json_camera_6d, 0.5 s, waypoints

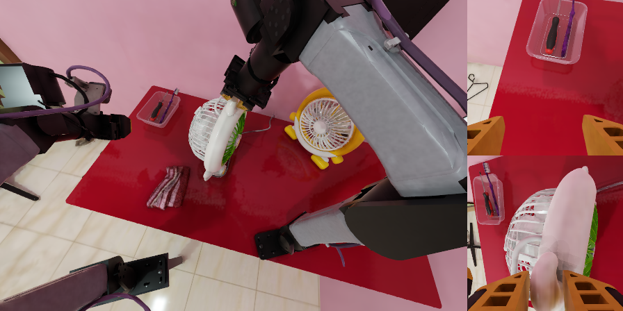R 3 -139 409, -36 10 93, 84 46 28, 23. L -341 -93 470, -3 -24 97, 99 10 6, 59. Camera 568, 10 -49 -87
{"right": {"position": [0.003, -0.139, 0.409], "rotation": [0.402, -0.882, 0.245, 0.843, 0.461, 0.277], "gripper": 0.023}, "left": {"position": [-0.341, -0.093, 0.470], "rotation": [0.114, -0.965, -0.236, 0.993, 0.103, 0.058], "gripper": 0.059}}

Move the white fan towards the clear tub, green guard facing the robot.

{"right": {"position": [0.044, -0.180, 0.417], "rotation": [0.857, -0.515, -0.006, 0.515, 0.857, 0.018], "gripper": 0.001}, "left": {"position": [-0.341, -0.093, 0.470], "rotation": [0.114, -0.965, -0.235, 0.993, 0.103, 0.058], "gripper": 0.060}}
